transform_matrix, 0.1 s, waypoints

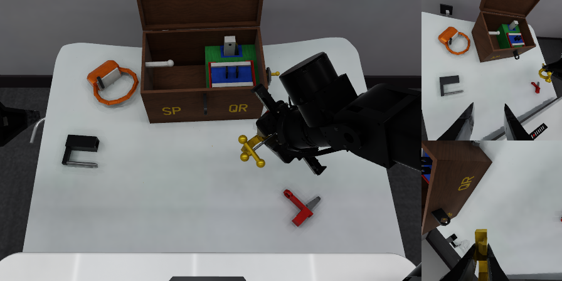R 270 -101 136, 34 37 -86, -64 -58 -50, 12. L 254 244 259, 48 -56 -68, -28 -83 49, 33. Camera 5 2 691, 43 -2 -90, -5 -100 0
right matrix: 0.685 -0.642 0.345 0.270 -0.727 -0.579 0.369 -0.101 -0.037 -0.503 -0.863 0.136; gripper: 0.012
left matrix: 0.831 -0.278 0.482 0.254 0.046 -0.828 -0.558 0.244 0.555 0.486 -0.675 0.259; gripper: 0.033

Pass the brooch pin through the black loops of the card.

right matrix: 0.747 -0.495 0.443 0.287 -0.664 -0.539 0.518 -0.103 -0.018 -0.681 -0.732 0.163; gripper: 0.000
left matrix: 0.864 -0.327 0.384 0.278 0.063 -0.684 -0.726 0.178 0.500 0.652 -0.570 0.266; gripper: 0.035
